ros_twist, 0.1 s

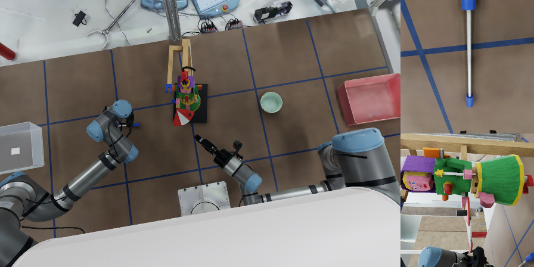R 329 -24 280, 77 63 -10, -7 -7 -100, 31. L 516 436 133, 8 57 -82, -99 13 -1, 28. Camera 155 -8 1347, 18 -3 -98, -18 -98 -1

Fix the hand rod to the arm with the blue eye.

right_twist: {linear: {x: 0.000, y: 0.000, z: 0.000}, angular: {x: 0.00, y: 0.00, z: 0.00}}
right_gripper: {position: 0.031}
left_twist: {linear: {x: 0.001, y: 0.016, z: -0.038}, angular: {x: 0.00, y: 0.00, z: 0.00}}
left_gripper: {position: 0.028}
